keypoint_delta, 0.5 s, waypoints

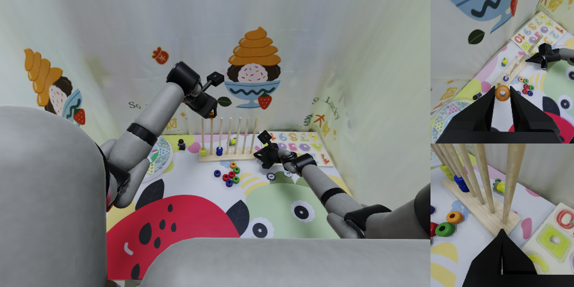R 177 651 552, -57 60 56, 70 0 72, 0. L -16 424 558, 40 83 40, 70 1 -71, 28. Base. Camera 674, 0 72 69, 100 0 0

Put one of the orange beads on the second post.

R501502500500502497500502497 L500505508484499518523500479 B500500500
